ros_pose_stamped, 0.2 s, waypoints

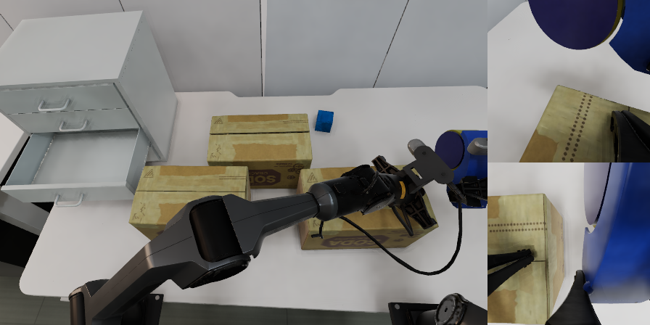R 235 -400 177, 28 9 -96, 2 -100 -9, 58. L 254 -306 167, 30 -72 -62, -92 -38 -1, 0. Camera -11 9 705, 53 8 -84, 3 -100 -8
right_pose: {position: {x: 0.2349, y: -0.4004, z: 0.1769}, orientation: {x: -0.989, y: -0.003, z: -0.142, w: 0.044}}
right_gripper: {position: 0.0580}
left_pose: {position: {x: 0.2538, y: -0.3055, z: 0.1666}, orientation: {x: 0.749, y: -0.501, z: 0.362, w: 0.238}}
left_gripper: {position: 0.0000}

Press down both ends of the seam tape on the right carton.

right_pose: {position: {x: 0.2328, y: -0.3969, z: 0.1802}, orientation: {x: -0.989, y: 0.000, z: -0.141, w: 0.043}}
right_gripper: {position: 0.0175}
left_pose: {position: {x: 0.2573, y: -0.2780, z: 0.1974}, orientation: {x: 0.750, y: -0.507, z: 0.353, w: 0.234}}
